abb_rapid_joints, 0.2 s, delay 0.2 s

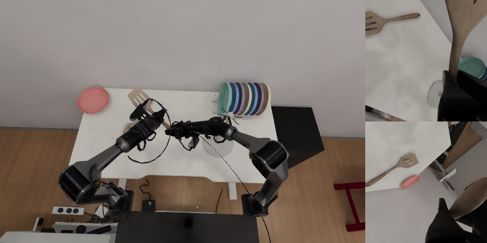R joints 38 104 -64 91 39 100, 279 93 286, 10 89 -45, -74 37 56, 35. L joints -37 77 -56 29 39 -102, 324 146 315, 62 -14 -77, 53 -64 55, 13. Camera -113 41 1141, 46 -1 -89, 3 -100 2
T_ROB_R: MoveAbsJ [38.3,103.8,-63.9,91.3,39.2,100.5], vmax, fine, tool0;
T_ROB_R: g_MoveTo 34.8;
T_ROB_L: MoveAbsJ [-37.3,77.1,-56.1,29.1,38.5,-102.0], vmax, fine, tool0;
T_ROB_L: g_MoveTo 13.5;

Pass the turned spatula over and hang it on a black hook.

T_ROB_R: MoveAbsJ [38.1,103.9,-64.0,91.1,39.3,100.9], vmax, fine, tool0;
T_ROB_R: g_MoveTo 0.0;
T_ROB_L: MoveAbsJ [-37.1,77.1,-56.2,29.0,38.5,-101.9], vmax, fine, tool0;
T_ROB_L: g_MoveTo 0.0;
